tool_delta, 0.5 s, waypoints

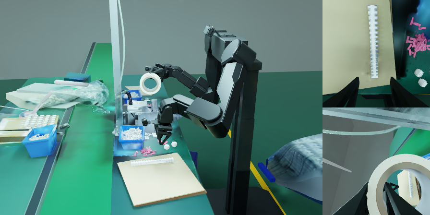R -62 545 2032, -59 -4 -81, -12 99 4, 26. L -4 736 1567, -17 98 6, -19 -9 98, 50. Camera 877, 0 34 94, 100 0 0

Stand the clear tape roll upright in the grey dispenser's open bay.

R493576494500499501478 L500500500500500500501
